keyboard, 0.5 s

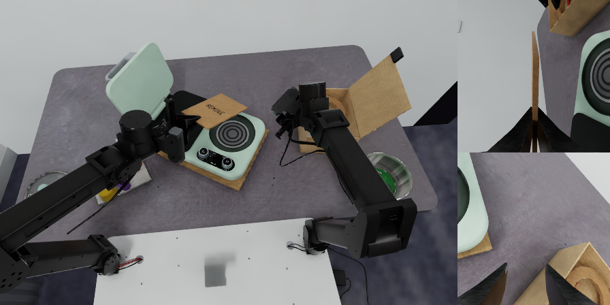R 172 663 527, -19 69 70, 67 -43 60, 34. L -93 578 435, 69 26 68, -4 94 -33, 4. Camera 865, -1 87 50, 100 1 0

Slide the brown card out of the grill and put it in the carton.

R> a46 r25 s35 i13 q14 l4 L> x4
